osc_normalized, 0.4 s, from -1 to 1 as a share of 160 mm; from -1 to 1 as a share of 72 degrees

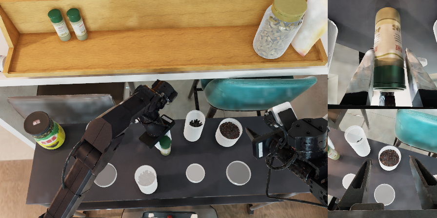R 278 -213 136, 75 32 -58, 39 -92 0, 52. L 301 25 -72, -26 -30 -92, 74 -67 1, 36. Camera 6 15 776, 45 1 -89, 2 -100 -1

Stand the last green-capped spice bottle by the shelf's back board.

[0.000, 0.000, 0.000, 0.000, 0.000, 0.000, -0.04, 0.006, -0.003, -0.073, 0.000, 0.000, 0.000, 1.00]
